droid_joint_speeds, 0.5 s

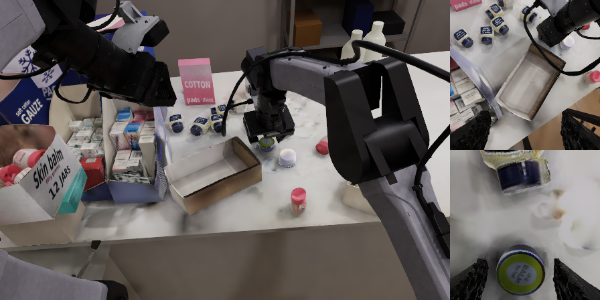R joints 30 147 128 -57 3 8, 481 44 22, 25 9 -97, 37 -93 1, 59. L joints 7 75 81 -66 20 20, 310 211 268, 50 -29 -82, -36 -93 11, 61. Camera -89 0 549, 70 19 -69, 17 -98 -9

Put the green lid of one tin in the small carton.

[0.00, 0.01, 0.01, -0.01, 0.00, 0.01, 0.71, 0.00, 0.00, 0.00, 0.00, 0.00, 0.00, 0.36]
